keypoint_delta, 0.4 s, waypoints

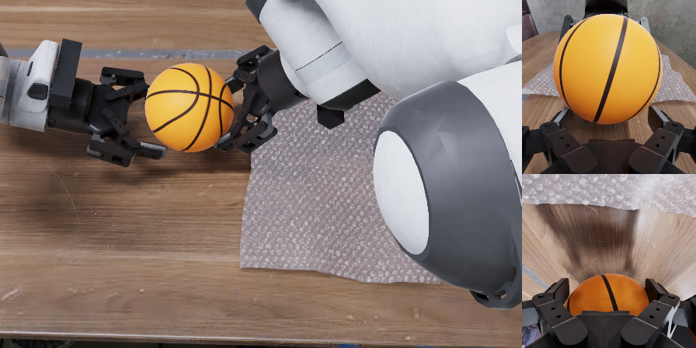R -54 798 562, -69 72 2, -2 1 -100, 85. L -136 805 555, 94 33 -2, -2 -2 -100, 85. Camera 883, 0 86 51, 100 0 0

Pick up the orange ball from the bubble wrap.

R519366486491491497491488497 L538468490510383501511380501
